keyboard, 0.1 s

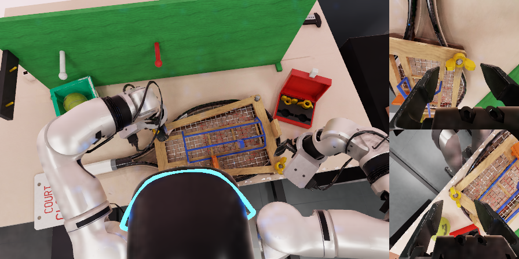R 231 597 110, -24 96 -13, -79 -12 61, 58. L -102 623 212, 0 100 2, -40 -1 91, 71. Camera 692, 0 95 31, 100 0 0

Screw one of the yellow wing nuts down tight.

R> f1 s1 i1 q3 l1 z6 L> d1 w1 q11
